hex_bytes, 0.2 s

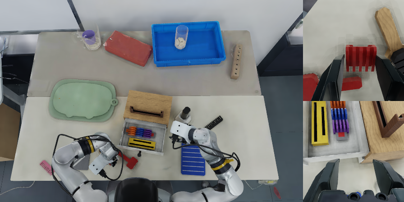R 80 949 223, -64 72 28, 31 -9 95, 43. L -193 1055 121, -13 99 -11, -71 -2 70, 35. Camera 1085, -1 94 35, 100 1 0

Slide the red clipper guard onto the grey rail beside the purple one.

71788A72474B8FE8AB7D68047BD71D81E7EA739FFF
